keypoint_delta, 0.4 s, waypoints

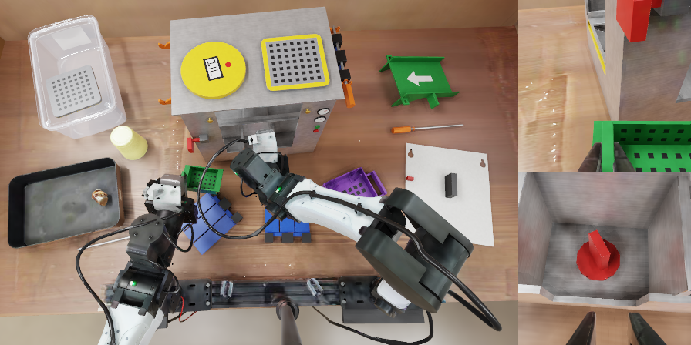R 7 728 269, -8 71 70, 99 -5 16, 16. L -178 653 184, 12 34 93, 99 1 -13, 5. Camera 783, -1 96 30, 100 1 0

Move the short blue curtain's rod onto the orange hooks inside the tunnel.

R601443444423425515409432532 L644498548442490509451486499
